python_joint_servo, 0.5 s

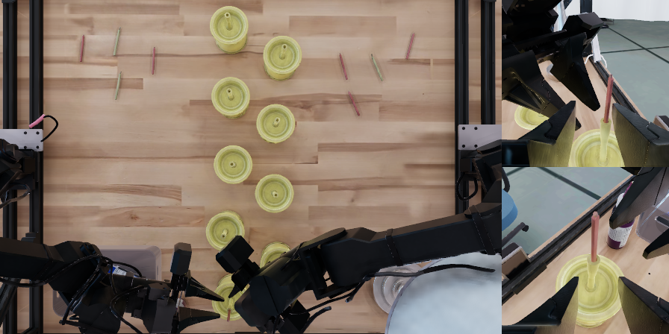R joints 22 113 78 -6 -16 -12, -240 16 127, -52 59 -62, 75 66 0, 27. L joints -41 103 42 49 -28 -4, -243 58 152, -21 -96 -20, -98 22 -2, 25. Camera -7 -5 852, 0 0 -100, 0 -100 0
right.servo_j([0.382, 1.972, 1.362, -0.097, -0.271, -0.211])
right.gripper.move(0.027)
left.servo_j([-0.708, 1.804, 0.732, 0.861, -0.493, -0.072])
left.gripper.move(0.025)

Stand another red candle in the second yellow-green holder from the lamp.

right.servo_j([0.353, 1.874, 1.303, -0.148, -0.278, -0.209])
right.gripper.move(0.028)
left.servo_j([-0.627, 1.711, 0.741, 0.687, -0.342, -0.069])
